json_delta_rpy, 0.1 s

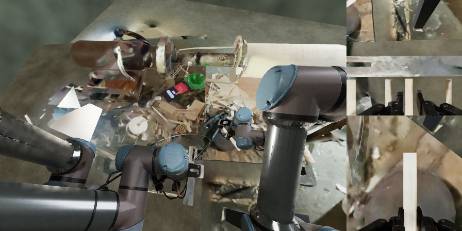R 471 -260 53, 1 0 -100, -64 77 0, 21. L 154 22 349, 0 0 -100, -100 1 0, 23. Camera 69 -20 1053, 45 13 -88, 14 -99 -8

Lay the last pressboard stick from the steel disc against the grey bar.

{"right": {"position": {"x": -3.5, "y": -0.3, "z": 9.6}, "rotation": {"roll": 0.0, "pitch": 0.0, "yaw": 0.8}, "grip": 0.00}, "left": {"position": {"x": 5.2, "y": 5.6, "z": 4.3}, "rotation": {"roll": 0.0, "pitch": 0.0, "yaw": -0.2}}}
